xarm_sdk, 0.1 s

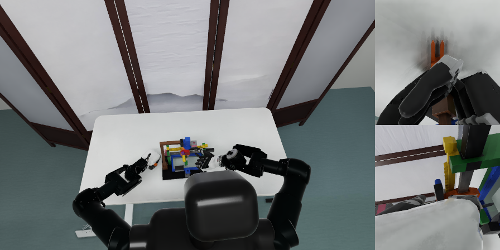R 440 -19 160, 78 62 -4, -13 10 -99, 39, tips -18 135 187, -13 185 188, -25 143 149, -46 148 144, -68 151 138. L 444 208 6, -11 -24 -96, 88 -48 2, 14, tips 45 121 189, 46 178 194, 49 130 149, 69 134 140, 89 138 129. Camera -104 41 1182, 57 -2 -82, -4 -100 -1
right.set_servo_cartesian([439.7, -19.1, 160.1, -92.4, 8.9, -51.7])
right.set_gripper_position(345)
right.move_thumb(-18.4, 135.0, 187.3)
right.move_index(-13.1, 184.6, 188.4)
right.move_middle(-25.0, 142.7, 149.1)
right.move_ring(-46.3, 147.7, 143.6)
right.move_little(-67.7, 150.6, 138.1)
left.set_servo_cartesian([443.7, 207.8, 6.1, 178.9, 15.4, 60.9])
left.set_gripper_position(120)
left.move_thumb(44.8, 121.3, 188.6)
left.move_index(45.5, 177.6, 194.4)
left.move_middle(49.4, 130.2, 148.5)
left.move_ring(69.3, 134.3, 140.1)
left.move_little(89.4, 137.9, 129.4)

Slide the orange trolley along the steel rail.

right.set_servo_cartesian([446.4, -13.2, 159.3, -92.4, 8.9, -52.3])
right.set_gripper_position(236)
right.move_thumb(-18.2, 137.7, 186.3)
right.move_index(-13.4, 181.2, 188.6)
left.set_gripper_position(0)
left.move_middle(49.3, 130.2, 148.4)
